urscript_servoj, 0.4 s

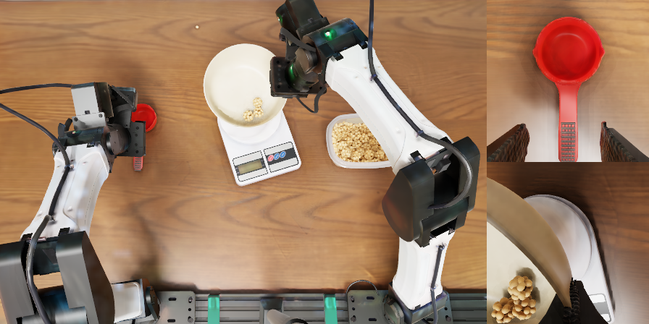R joints 25 120 110 -63 -6 24, 424 -30 152, 22 22 -95, 7 -98 -20, 5. L joints 9 88 52 -28 5 11, 349 292 90, 44 -2 -90, -5 -100 -1, 44. Camera 30 51 883, 31 0 -95, -1 -100 -1
servoj([0.4426, 2.0921, 1.9192, -1.0935, -0.1110, 0.4175]) # right
rq_move(243) # right
servoj([0.1526, 1.5291, 0.9100, -0.4939, 0.0908, 0.1918]) # left
rq_move(141) # left

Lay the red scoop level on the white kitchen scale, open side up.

servoj([0.3441, 1.9533, 1.7268, -0.9656, -0.0822, 0.0762]) # right
rq_move(255) # right
servoj([0.1407, 1.7066, 0.8886, -0.3516, 0.0861, 0.1998]) # left
rq_move(139) # left
